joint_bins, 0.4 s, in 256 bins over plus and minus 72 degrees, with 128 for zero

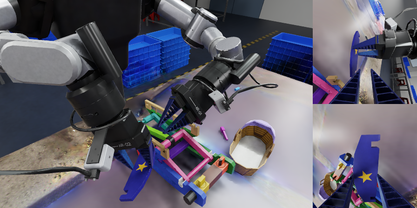R joints -74 -68 62 -100 -77 61 15, 490 -177 162, 41 17 -90, -71 -56 -43, 50. L joints -67 35 -47 -61 129 56 107, 469 -87 217, 4 -94 -34, -49 -32 81, 24. Camera 720 -321 550, -61 51 -60, 64 77 0

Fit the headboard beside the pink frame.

129 120 122 124 117 119 90 18 128 128 128 128 128 128 128 59
